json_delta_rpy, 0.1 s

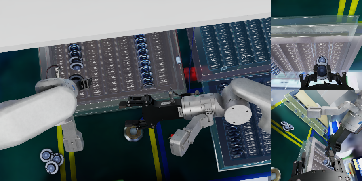R 296 50 193, 5 97 -25, 67 15 72, 53. L 407 183 134, 37 -5 -93, -2 100 -6, 22. Camera 170 49 1021, 22 -3 -98, -12 -99 0

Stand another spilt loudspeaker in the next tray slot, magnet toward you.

{"left": {"position": {"x": 7.1, "y": 0.2, "z": -3.3}, "rotation": {"roll": 0.7, "pitch": -1.3, "yaw": 0.1}, "grip": 0.16}}
